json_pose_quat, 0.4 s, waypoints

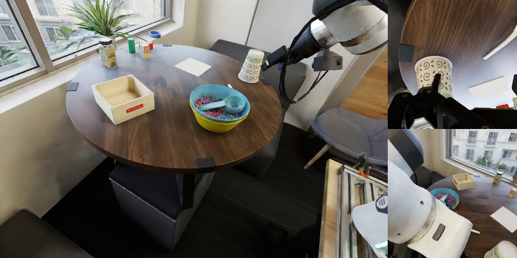R 495 -181 111, 55 -13 -83, 44 89 15, 88. Camera 418 512 397, 31 -65 -69, -85 -52 11
{"arm": {"position": [0.495, -0.181, 0.111], "rotation": [0.296, 0.237, 0.925, 0.005], "gripper": 0.088}}

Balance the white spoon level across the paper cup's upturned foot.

{"arm": {"position": [0.517, -0.143, 0.118], "rotation": [0.109, 0.299, 0.948, 0.012]}}
